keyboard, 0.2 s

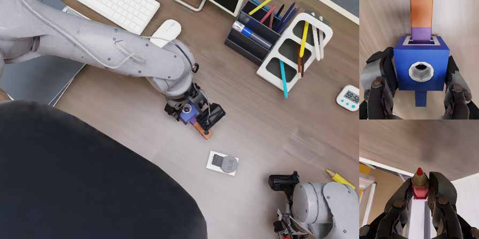R 272 880 -137, -3 93 -37, 100 4 2, 21. L 18 912 193, 18 97 -18, -73 1 -68, 62. Camera 967, 0 98 18, 100 0 0

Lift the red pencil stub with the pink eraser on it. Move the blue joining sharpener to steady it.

R> a17 r8 w19 i3 q4 j2 x21 L> a18 s24 q2 x41
